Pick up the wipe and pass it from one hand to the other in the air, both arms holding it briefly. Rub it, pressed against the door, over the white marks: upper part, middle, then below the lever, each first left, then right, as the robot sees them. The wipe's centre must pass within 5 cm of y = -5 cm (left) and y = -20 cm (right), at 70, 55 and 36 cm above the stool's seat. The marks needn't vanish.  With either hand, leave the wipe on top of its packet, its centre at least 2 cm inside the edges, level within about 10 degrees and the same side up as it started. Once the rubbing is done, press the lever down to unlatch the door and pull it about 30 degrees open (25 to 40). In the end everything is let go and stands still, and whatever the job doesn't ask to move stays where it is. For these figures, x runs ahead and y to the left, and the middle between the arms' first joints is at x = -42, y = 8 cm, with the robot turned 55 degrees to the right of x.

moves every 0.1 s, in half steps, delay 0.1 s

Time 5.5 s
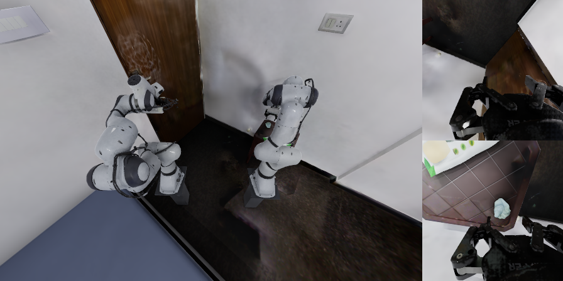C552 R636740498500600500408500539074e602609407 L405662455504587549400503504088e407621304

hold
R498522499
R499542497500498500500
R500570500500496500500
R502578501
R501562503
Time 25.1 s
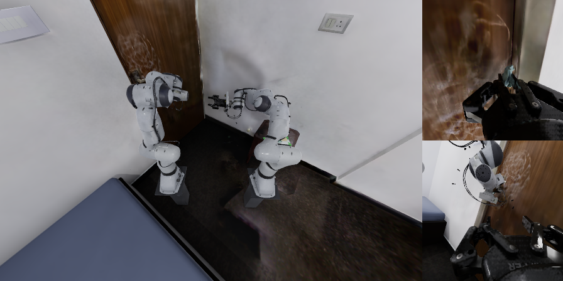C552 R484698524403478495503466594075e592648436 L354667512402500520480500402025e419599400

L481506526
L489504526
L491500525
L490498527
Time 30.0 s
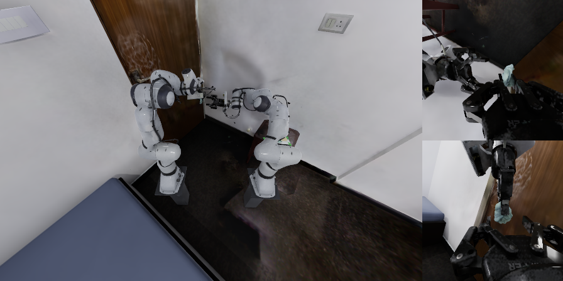C552 R475696524402478496503465594075e589648436 L471696524522592531403520511024e422599397

R448488500
R467494503
R488498504499502502460
R495500504499502502460
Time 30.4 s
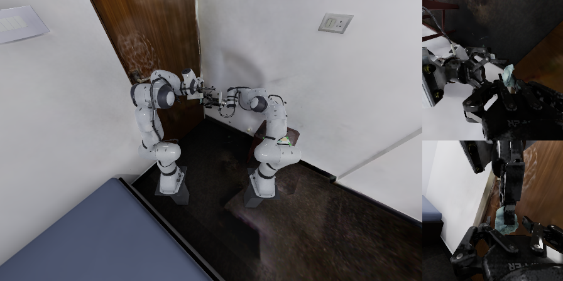C552 R467694523402479496503465594072e584648436 L471696524522592531403520511024e422599397

R498500503502500501460
R499500502502500501460
R499500502500500500460
R499502502500500500460
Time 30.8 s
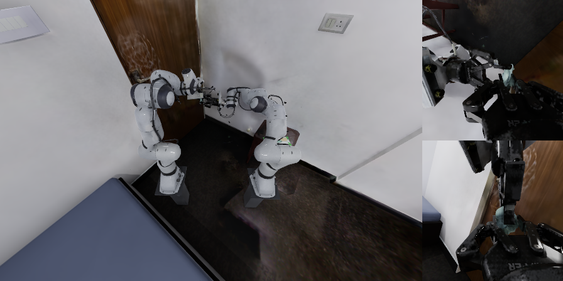C552 R467694524402479496504464593051e584648436 L470696524522592532403520511024e422599397

R499500502500500500460
hold
L501500498499500502529
L501498498499500502529
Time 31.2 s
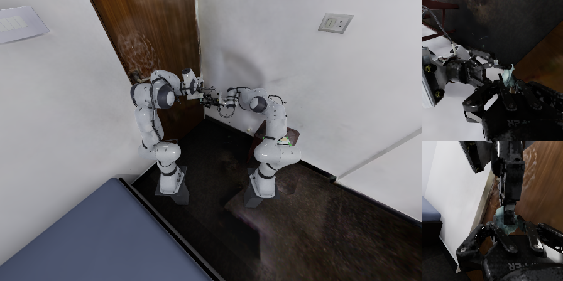C552 R467694524402479496504464593051e584648436 L470696524522592532403520511024e422598397

L496476491500500500529
L487452487500500500521
R528506485503498492490 L480432476500500500512
R557512472508494484490 L479428473
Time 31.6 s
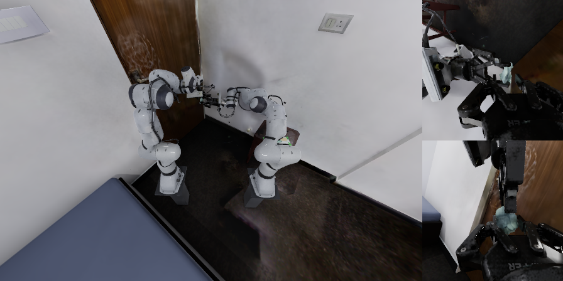C552 R468695523402481496503464593051e585645435 L469688521522592531403520511053e422597392

R600514454512490472490 L474454481502502508500
R618514444514488466490 L468482492503504514500
R623520435515488465490 L451490500507502523500
R618520435516488467490 L436478498510504530500
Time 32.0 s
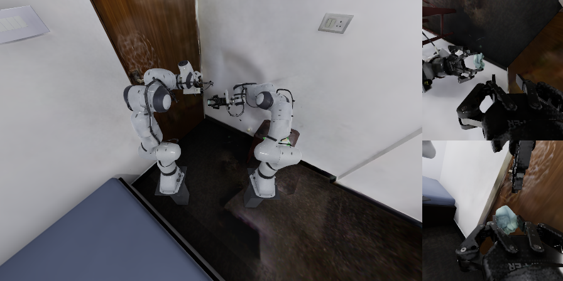C552 R491698514401505487487455589051e592631428 L462681519515593533402510514053e421594384

R619524438514488466490 L425466491513504536500
R621524439515488465490 L426468490512504538500
R622520437515486465490 L426472494512504538500
R618520435515486465490 L425470496513504536500
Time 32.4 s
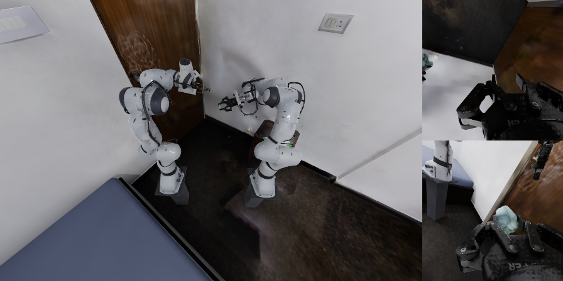C552 R516703502407531481467452581051e596616416 L447674517491591541403482518053e420593377

R621524439515488465490 L424468493513504536500
R621522439514488466490 L425470491513506536500
R621524439517488466490 L427468492513506536500
R620524440517488466490 L426468494513504536500
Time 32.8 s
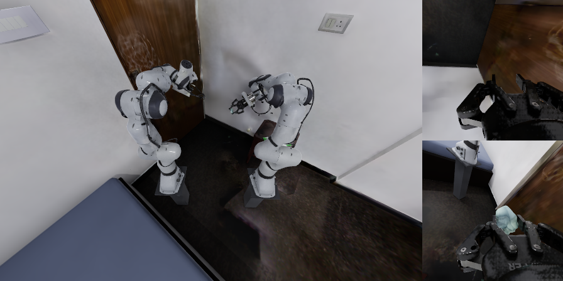C552 R542707491420556478448453572051e597606403 L431667516470581550413456520053e419592370

R621524439515488465490 L429468493514504537500
R621524439515488465490 L429470493514506537500
R621524441515488465490 L426468494513506536500
R622524440515488465490 L426468494513506536500
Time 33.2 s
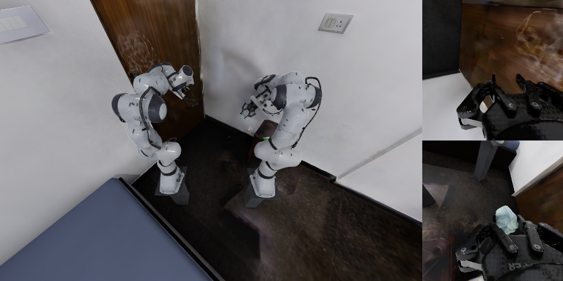C552 R568712479439577480431461561051e596599390 L416660514452566558429432518053e420592364

R621524441515488465490 L429466496513506536500
R622524440515488465490 L432468493516506536500
R621524439517488466490 L429468493516506536500
R621522441517488466490 L429468493513508536500
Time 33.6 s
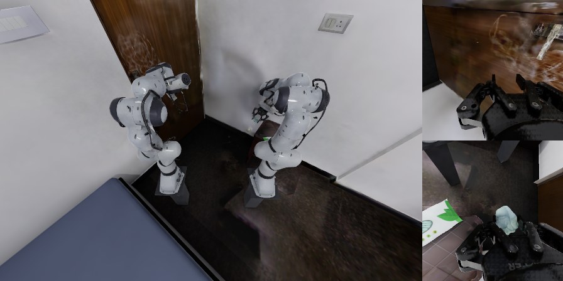C552 R594716468463592486418474551051e593594377 L401653512440545566451414514053e422593359

R622524440515488465490 L430468494513508536500
R622524440515488465490 L430466494514508535500
R620530440514490466490 L432468493514508535500
R618536439513490468490 L430468494514506535500
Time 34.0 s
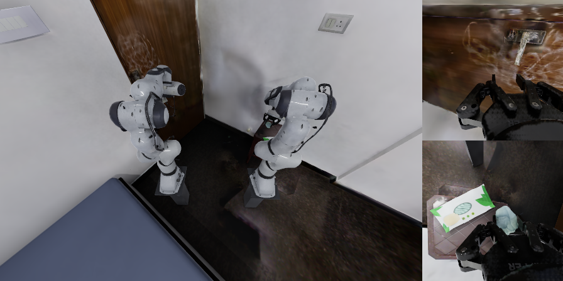C552 R623722455490599496409493541051e592592367 L384645511434519573480402507053e423593355

R606554439509492478490 L436468493513506532500
R595566439507494485490 L445474494511506531500
R566560454504496493490 L460480496508506521500
R542548470 L475488499506504513500
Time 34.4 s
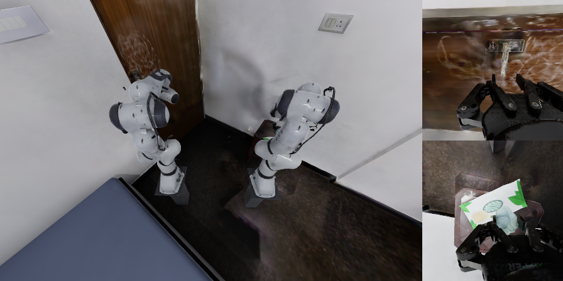C552 R640732445500600500408500539051e593592365 L374640509434502575498400501053e424593355

R512520489 L490494501
R506506494 L494498501
hold
hold
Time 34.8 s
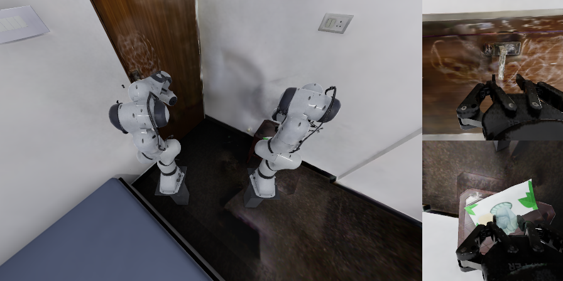C552 R642735444500600500408499538051e596593368 L373640509435500576500400500053e423593355

R498500496
R498500496
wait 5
R500522500 L490500515
R501544498 L478500531
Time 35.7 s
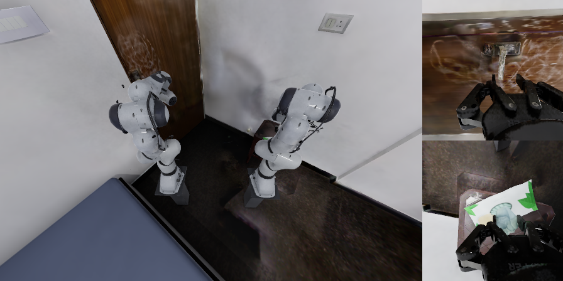C552 R642736443499600500408500538051e597593370 L372639510435500576500400500053e422593358

R502566501 L460502553
R503568502 L451504564
R503548502 L458502556
R502530504 L468500544
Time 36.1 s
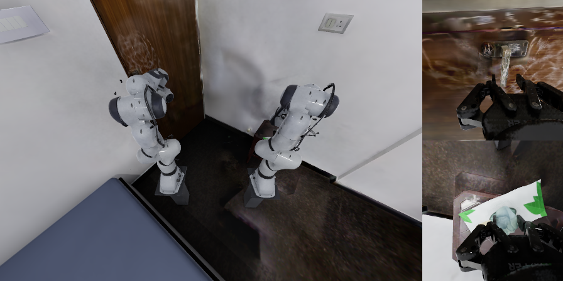C552 R641749443500600500408500538051e602595378 L363641522435500576500400500053e418592367

R502516504 L480496525
R501516503 L484496518
R501512503 L491500511500500500460
R502506504 L497500505500500500460
